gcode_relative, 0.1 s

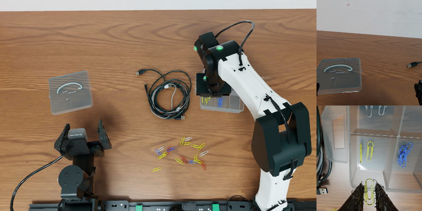R 368 -108 84, -1 -1 -100, -3 -100 1, 7. L 240 270 166, 99 11 -13, 12 -99 2, 86. Camera 41 30 897, 34 3 -94, 1 -100 -3

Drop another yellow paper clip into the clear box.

T1 G91 G1 X-0.1 Y0.1 Z-3.3 A0.0 B0.0 C0.0 S0.0
